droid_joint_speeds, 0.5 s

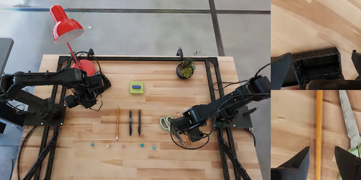R joints 19 85 44 -48 0 -87, -71 -247 33, 0 0 -100, -28 96 0, 32. L joints 15 76 55 -68 0 75, 57 255 112, 1 -1 -100, -49 87 -1, 79. Camera -304 7 1029, 41 0 -91, 1 -100 0

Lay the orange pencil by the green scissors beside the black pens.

[0.00, 0.06, -0.10, 0.16, 0.00, 0.03, 0.78, 0.00, 0.00, 0.00, 0.00, 0.00, 0.00, 0.00]
